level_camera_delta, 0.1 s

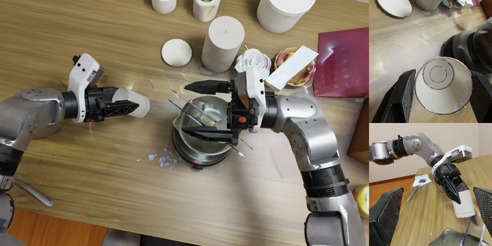R 38 488 141, -100 5 7, 8 25 96, 72. L -75 609 196, 81 52 27, 56 -53 -64, 49. Camera 705, 6 97 23, 100 -6 0

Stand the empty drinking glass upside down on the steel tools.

R500500500500500500499 L505478494500497472457
